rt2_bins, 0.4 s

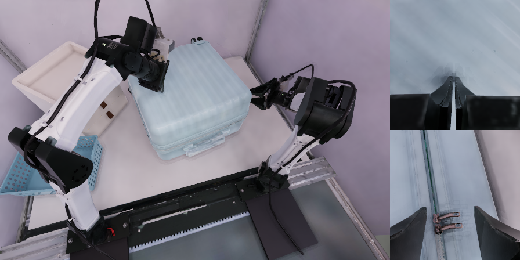R 357 -392 122, 84 48 -27, -13 -31 -94, 56. L 360 -8 265, 49 -42 -77, -66 -75 0, 0. Camera -116 3 720, 51 -15 -85, -27 -96 0

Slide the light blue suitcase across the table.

0 128 128 127 128 129 127 86 128 128 128 128 129 128 255
